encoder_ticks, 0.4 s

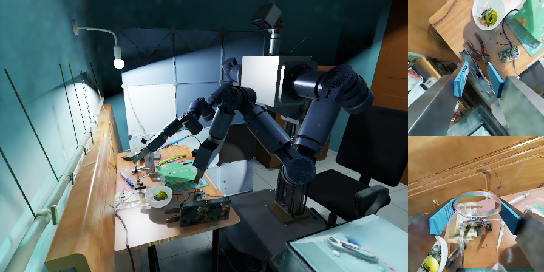R joints 150 -107 7 44 4 -58 -83, 650 -59 145, 81 7 -58, -10 -96 -26, 59. L joints -125 -77 135 -117 -33 109 -20, 456 267 190, 27 -22 -94, -65 -76 -1, 29. Camera 678 926 599, -32 -88 -34, -94 34 0
3752,827,2124,2549,2092,1393,1106,59,628,1172,3585,713,1669,3285,1819,29

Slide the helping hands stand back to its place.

3734,863,2135,2644,2070,1332,1104,18,628,1172,3585,713,1669,3285,1819,30
